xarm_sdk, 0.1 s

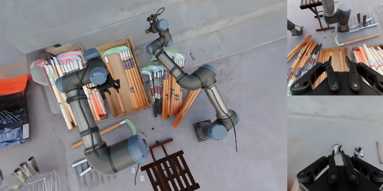R 991 -109 234, 55 14 -82, 25 -97 0, 27. L 438 291 433, -46 -7 -88, 1 100 -9, 51. Camera 193 140 1295, 20 -4 -98, -24 -97 -1
right.set_servo_cartesian([991.1, -108.7, 234.0, 180.0, -34.8, 14.3])
right.set_gripper_position(261)
left.set_servo_cartesian([437.5, 290.9, 433.2, -174.2, -27.4, 176.7])
left.set_gripper_position(490)

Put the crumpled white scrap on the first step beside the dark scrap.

right.set_gripper_position(530)
left.set_servo_cartesian([437.6, 290.8, 433.1, -174.3, -27.4, 176.8])
left.set_gripper_position(483)
